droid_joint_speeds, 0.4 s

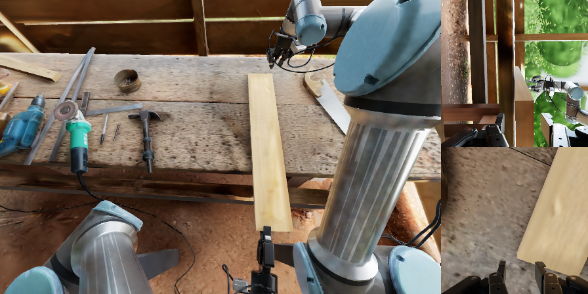R joints 85 -49 75 -123 -86 -20, 773 -273 81, 13 7 -99, -27 96 3, 40. L joints -35 -44 112 -68 -25 -90, 109 -133 10, 98 -18 0, 0 0 100, 50. Camera 90 -5 652, 45 0 -89, -5 -100 -3

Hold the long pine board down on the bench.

[-0.26, -0.01, -0.06, 0.25, -0.11, 0.45, 0.47, 0.00, 0.00, 0.00, 0.00, 0.00, 0.00, 0.91]
